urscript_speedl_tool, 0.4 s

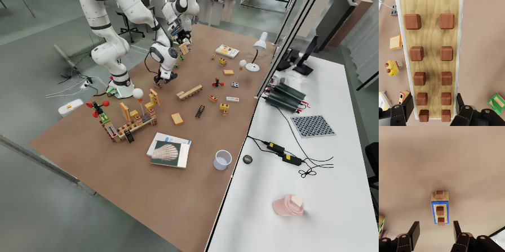R -205 782 1044, -38 87 33, -63 2 -78, 55. L 24 688 1481, 58 79 -20, -81 58 -4, 64. Camera 860, 5 80 60, 100 -6 0

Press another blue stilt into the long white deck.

speedl(in_tool([0.002, 0.000, 0.001, -0.01, 0.00, 0.00]), a=5) # right
rq_move(98) # right
speedl(in_tool([0.000, 0.000, 0.000, 0.00, 0.00, 0.00]), a=5) # left
rq_move(186) # left
